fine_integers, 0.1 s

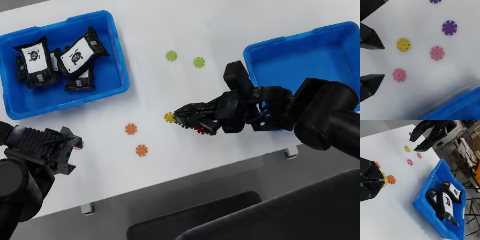R 355 -8 116, 27 80 -53, 76 -52 -39, 2. L 336 273 72, 4 -3 -100, 84 -54 5, 43. Camera 149 49 1008, 21 -6 -97, -26 -97 0
35510,-779,11575,-20821,-8375,-8121,170,33646,27290,7193,27182,14762,250,4345

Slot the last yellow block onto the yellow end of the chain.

35584,-947,11453,-20590,-7739,-7457,0,33188,29805,5564,27325,15000,164,4372
